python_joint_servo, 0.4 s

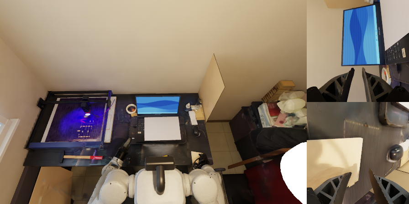R joints -156 -73 115 -134 -61 -3 29, 230 -335 44, 70 -4 -72, 72 -4 70, 35. L joints 140 -55 -94 -120 67 -10 23, 336 181 167, 89 -45 0, 1 0 -100, 18. Camera -82 31 1292, 55 -2 -84, -2 -100 0
right.servo_j([-2.720, -1.273, 2.012, -2.333, -1.064, -0.047, 0.500])
right.gripper.move(0.035)
left.servo_j([2.451, -0.957, -1.636, -2.099, 1.177, -0.182, 0.401])
left.gripper.move(0.018)

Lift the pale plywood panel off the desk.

right.servo_j([-2.912, -1.509, 1.929, -1.971, -1.343, -0.248, -0.504])
